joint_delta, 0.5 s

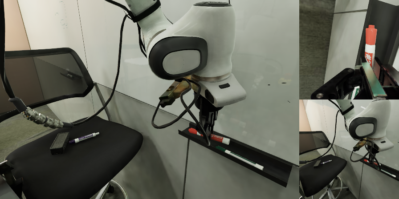R joints -16 33 -8 -115 31 161 39, 605 -279 33, 29 -2 -96, 96 0 29, 18. Camera 168 -373 310, 75 54 -37, 58 -81 -1

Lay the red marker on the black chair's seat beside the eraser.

R587406495372449529511483
